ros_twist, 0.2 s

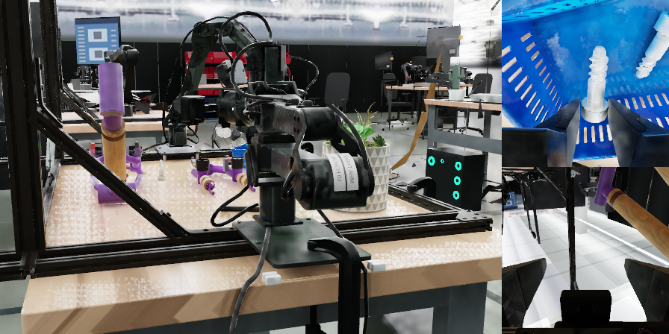R -79 -240 211, -49 87 2, -87 -49 -1, 80. L 195 268 45, -18 21 -96, -78 -63 1, 20. Camera -283 -1223 269, 30 94 -17, 95 -30 0

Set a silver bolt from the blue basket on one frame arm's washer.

right_twist: {linear: {x: 0.000, y: 0.000, z: 0.000}, angular: {x: 0.00, y: 0.00, z: 0.00}}
right_gripper: {position: 0.080}
left_twist: {linear: {x: 0.002, y: -0.004, z: 0.155}, angular: {x: 0.02, y: -0.03, z: 0.10}}
left_gripper: {position: 0.000}
